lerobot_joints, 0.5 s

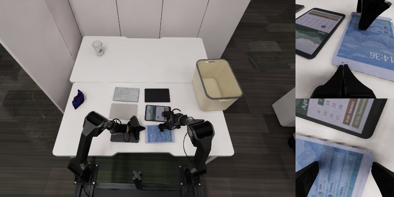R joints 18 107 -46 6 25 1, 294 -192 24, 11 11 -99, 20 -98 -9, 91. L joints -31 130 -46 49 -49 -12, 293 -22 13, 24 -81 -54, -95 -30 2, 2. Camera -152 -34 1096, 54 -1 -84, 1 -100 2
{"right_j1.pos": 17.9, "right_j2.pos": 107.3, "right_j3.pos": -46.3, "right_j4.pos": 6.1, "right_j5.pos": 25.2, "right_j6.pos": 0.6, "right_grip.pos": 91, "left_j1.pos": -31.3, "left_j2.pos": 129.8, "left_j3.pos": -46.4, "left_j4.pos": 48.9, "left_j5.pos": -49.1, "left_j6.pos": -12.2, "left_grip.pos": 2}

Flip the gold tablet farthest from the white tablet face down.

{"right_j1.pos": 25.2, "right_j2.pos": 98.7, "right_j3.pos": -26.9, "right_j4.pos": 3.9, "right_j5.pos": -10.4, "right_j6.pos": -0.4, "right_grip.pos": 90, "left_j1.pos": -33.4, "left_j2.pos": 131.0, "left_j3.pos": -47.6, "left_j4.pos": 49.9, "left_j5.pos": -47.8, "left_j6.pos": -12.2, "left_grip.pos": 2}
